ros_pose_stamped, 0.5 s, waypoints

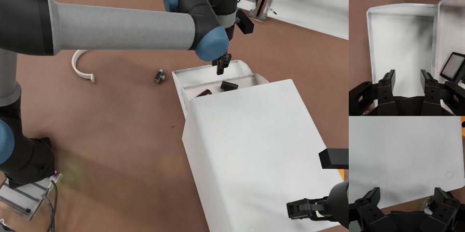R 141 -239 322, -3 -2 -100, 39 -92 1, 85. L 513 72 174, -19 -16 -97, -76 -59 25, 41. Camera -1 -1 832, 39 18 -90, 41 -91 0
right_pose: {position: {x: 0.1409, y: -0.2390, z: 0.3224}, orientation: {x: 0.980, y: 0.197, z: -0.015, w: 0.006}}
right_gripper: {position: 0.0849}
left_pose: {position: {x: 0.5134, y: 0.0717, z: 0.1738}, orientation: {x: 0.891, y: -0.436, z: -0.052, w: 0.115}}
left_gripper: {position: 0.0408}

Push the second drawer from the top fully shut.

right_pose: {position: {x: 0.1409, y: -0.2390, z: 0.3223}, orientation: {x: 0.980, y: 0.197, z: -0.015, w: 0.006}}
left_pose: {position: {x: 0.5124, y: 0.0714, z: 0.1696}, orientation: {x: 0.892, y: -0.433, z: -0.056, w: 0.116}}
left_gripper: {position: 0.0406}
